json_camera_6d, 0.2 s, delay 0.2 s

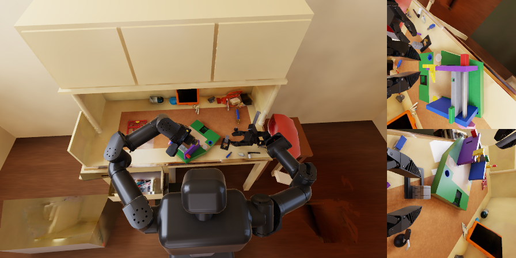R 257 64 1389, -82 5 58, 32 -79 52, 56. L 2 66 1241, 34 18 92, -73 -57 38, 21. Camera 1249, -1 -55 -83
{"right": {"position": [0.257, 0.064, 1.389], "rotation": [-0.480, -0.608, -0.632, 0.322, -0.793, 0.518], "gripper": 0.056}, "left": {"position": [0.002, 0.066, 1.241], "rotation": [-0.593, 0.803, 0.063, -0.728, -0.568, 0.383], "gripper": 0.021}}

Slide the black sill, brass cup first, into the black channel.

{"right": {"position": [0.243, 0.070, 1.409], "rotation": [-0.479, -0.610, -0.631, 0.325, -0.791, 0.518], "gripper": 0.057}, "left": {"position": [0.002, 0.066, 1.241], "rotation": [-0.592, 0.803, 0.064, -0.729, -0.568, 0.383], "gripper": 0.022}}
